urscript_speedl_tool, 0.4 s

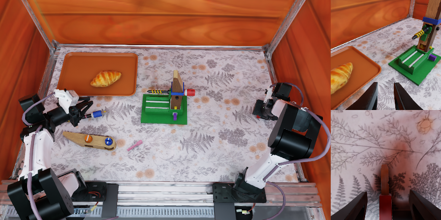R 468 932 507, 13 89 44, 95 1 -32, 48. L -263 746 434, 72 25 65, 67 0 -74, 16. Camera 957, 2 88 48, 100 -3 0

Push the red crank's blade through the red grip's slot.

speedl(in_tool([0.000, 0.005, 0.000, 0.00, 0.00, 0.00]), a=5) # right
rq_move(121) # right
speedl(in_tool([0.000, 0.000, 0.000, 0.00, 0.00, 0.00]), a=5) # left
rq_move(210) # left
